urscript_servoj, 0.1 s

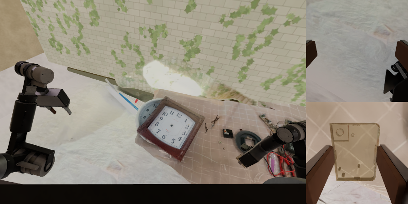R joints 101 -63 -91 -116 32 124 -17, 333 -458 62, -2 0 -100, 52 -85 -1, 37. L joints -114 -86 106 -108 -12 130 -19, 554 471 152, -1 2 -100, -3 -100 -2, 74. Torso joints 474. Base. Camera 135 -6 807, 60 -1 -80, 0 -100 1
servoj([1.7588, -1.1077, -1.5951, -2.0212, 0.5560, 2.1594, -0.2936]) # right
rq_move(128) # right
servoj([-1.9818, -1.4987, 1.8486, -1.8894, -0.2052, 2.2731, -0.3319]) # left
rq_move(0) # left
set_torso([0.474])
set_base([0.000, 0.000, 0.0000])

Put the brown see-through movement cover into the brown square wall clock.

servoj([1.8706, -1.1825, -1.6710, -2.0162, 0.5213, 2.2418, -0.2749]) # right
rq_move(145) # right
